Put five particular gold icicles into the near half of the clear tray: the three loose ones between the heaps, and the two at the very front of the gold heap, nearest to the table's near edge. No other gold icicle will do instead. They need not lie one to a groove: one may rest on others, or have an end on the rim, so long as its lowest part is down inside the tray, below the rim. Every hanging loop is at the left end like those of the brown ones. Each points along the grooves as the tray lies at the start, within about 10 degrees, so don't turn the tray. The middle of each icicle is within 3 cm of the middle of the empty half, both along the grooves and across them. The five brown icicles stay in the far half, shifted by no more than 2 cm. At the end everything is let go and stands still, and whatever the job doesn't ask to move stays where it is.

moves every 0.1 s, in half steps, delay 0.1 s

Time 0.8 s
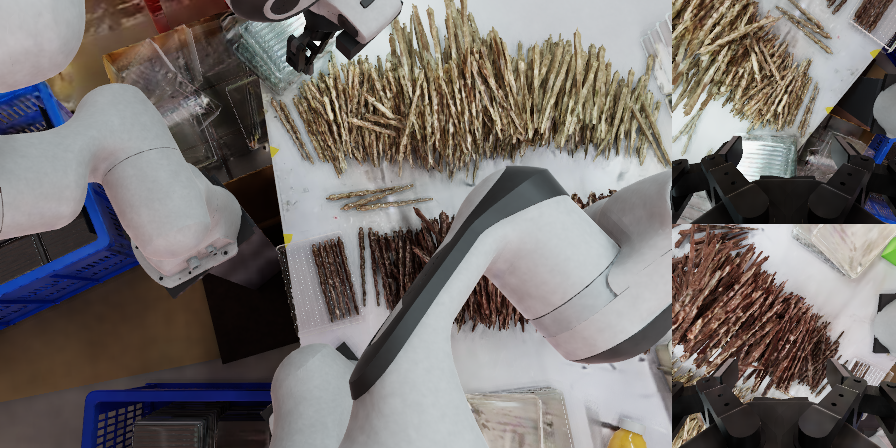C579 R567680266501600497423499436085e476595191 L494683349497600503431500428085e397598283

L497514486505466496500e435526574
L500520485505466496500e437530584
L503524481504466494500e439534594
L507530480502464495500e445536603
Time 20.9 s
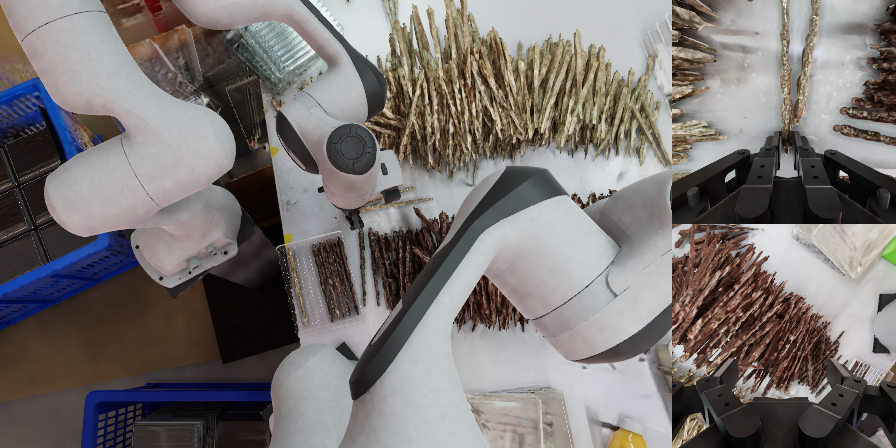C579 R567680266501600497423499436085e476595191 L502752304500600499528499404011e416642373

L478482498501506502489
L466476497499514503490
L452464494495528504490
L441456494494540507490
L444438490490554508490
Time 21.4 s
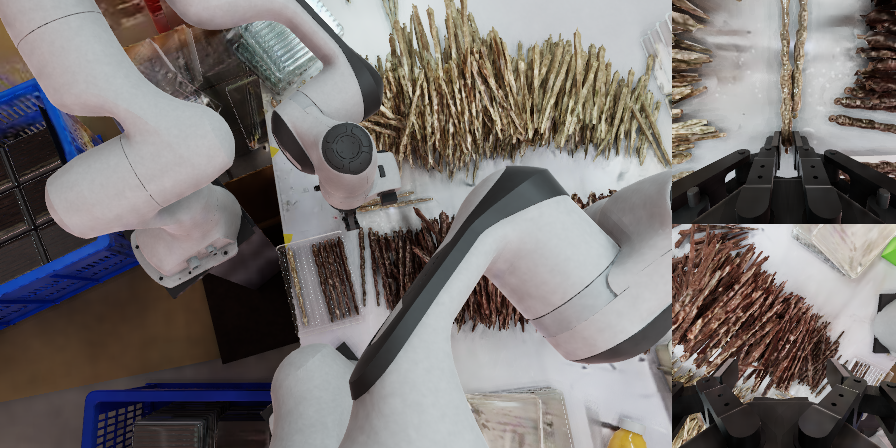C579 R567680266501600497423499436085e476595191 L501749304500600498519498402011e413641372

L452424487491564510490
L472418475489570509490
L491418463489574509490
L497436441487576510490
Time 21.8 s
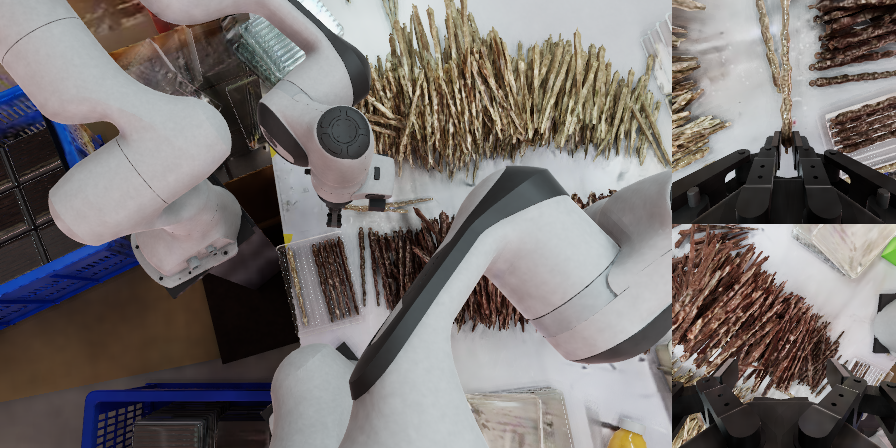C579 R567680266501600497423499436085e476595191 L496740302496600494488494401011e405640369

L498452427487576510490
L483480423486578512490
L467502425488578513490
L448520437488578513490
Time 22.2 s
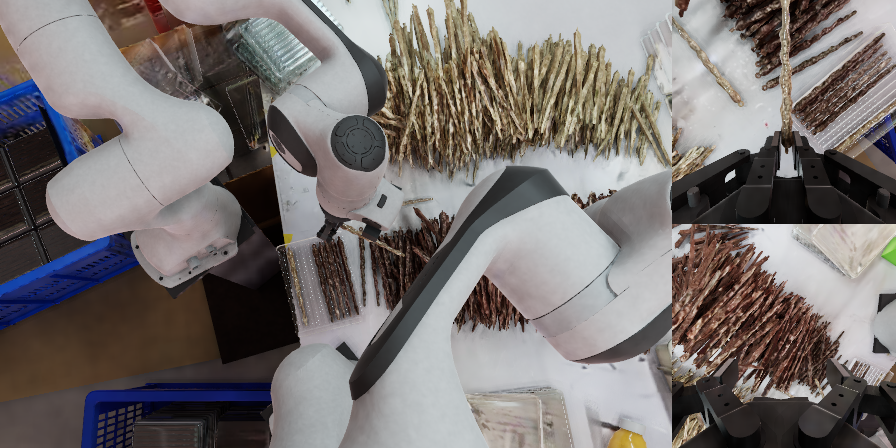C579 R567680266501600497423499436085e476595191 L496734292491599491452488413011e413643373

L433534447486576514490e550534521
L425542459486576514490e531538518
L422548467486576512490
L429548475487570510490
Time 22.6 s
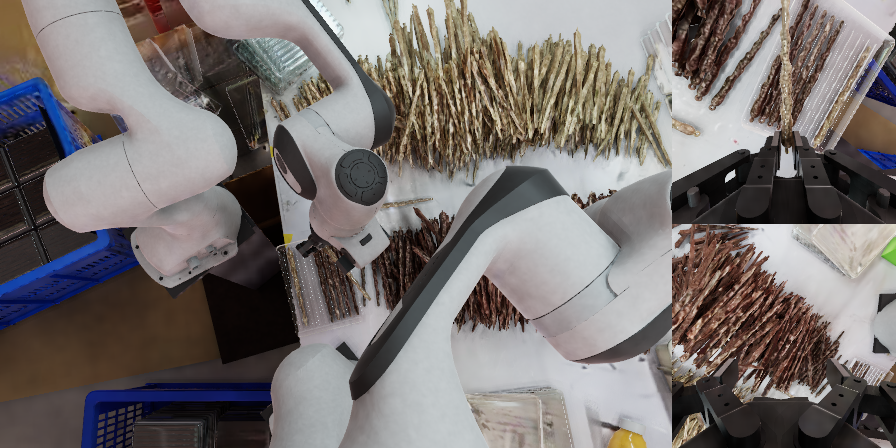C579 R567680266501600497423499436085e476595191 L488739284481598491423480439011e423645376

L438546480488562507490
L453538487492550506490
L465532493493540505490
L477522496495528504490
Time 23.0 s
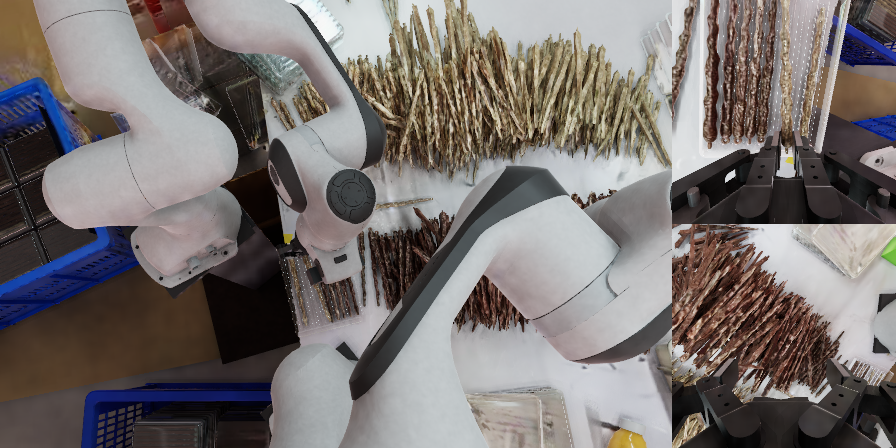C579 R567680266501600497423499436085e476595191 L481746281475596492410474466011e427649377

L483514501499520503490
L490508502500512500490
L493504505500506500490e496508502
L493502505e494508502
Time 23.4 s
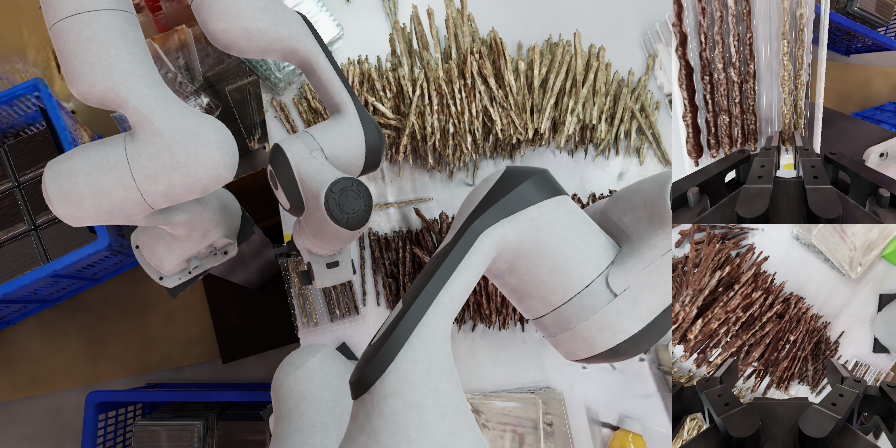C579 R567680266501600497423499436085e476595191 L479748280474596492407473476011e429650377

L493502505
L493500505
L494500502
L496498502
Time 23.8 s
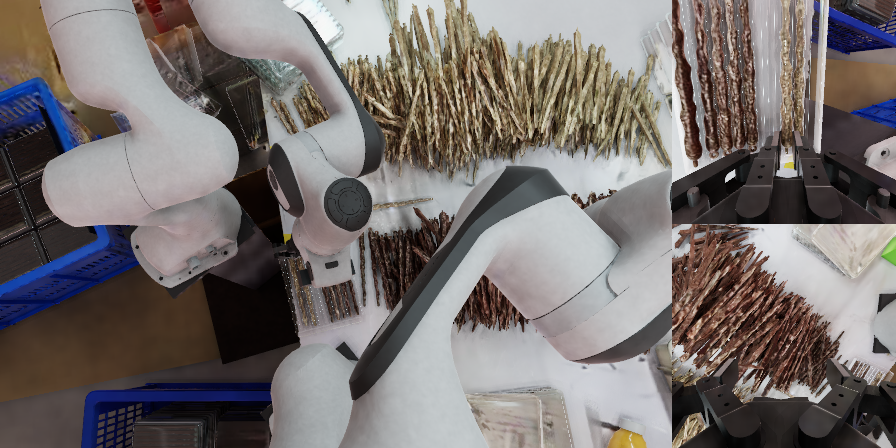C579 R567680266501600497423499436085e476595191 L478748281473596493407472477011e429650377

hold
hold
hold
hold
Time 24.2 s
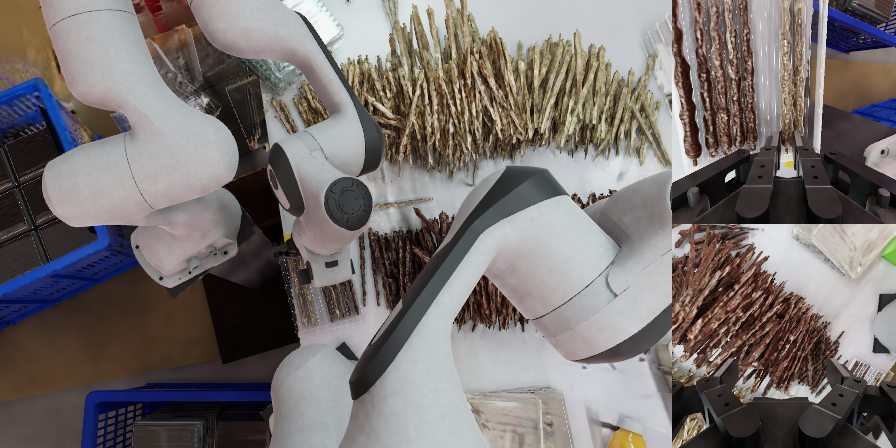C579 R567680266501600497423499436085e476595191 L478748281473596493407472477011e428651378

L497500499500500500514
L497502499500502500508
L498502501500502500508
hold
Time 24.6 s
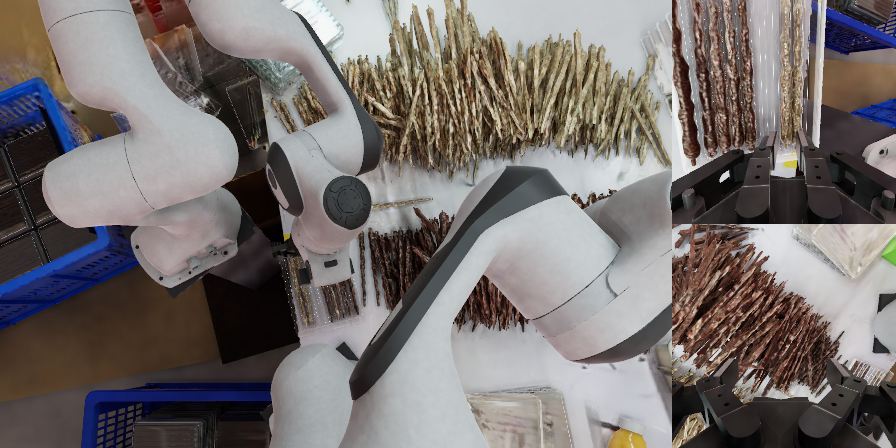C579 R567680266501600497423499436085e476595191 L478748281473596493407472477019e427651378

L503492501
L505484502
L514468507504488498500
L522452511506476498500
L539434521509452496500
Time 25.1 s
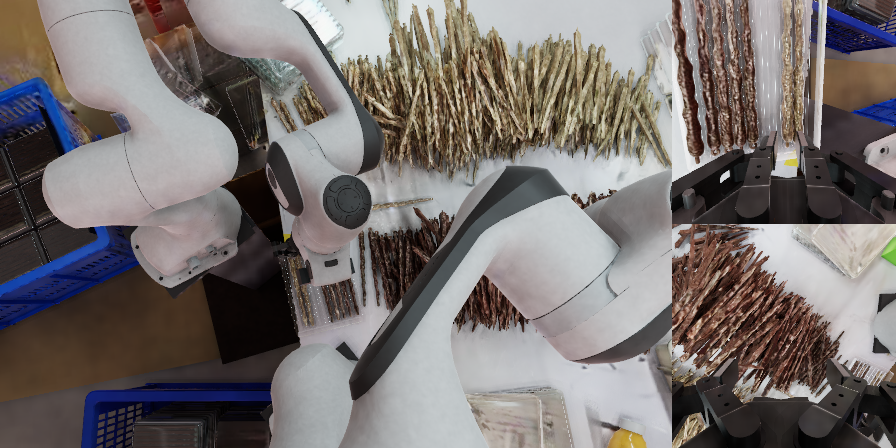C579 R567680266501600497423499436085e476595191 L479747281474596493407473476019e426651377

L553424530511432495500
L569430541513418495510e449496493
L581440549515412494510e463496494
L587458553513410495507
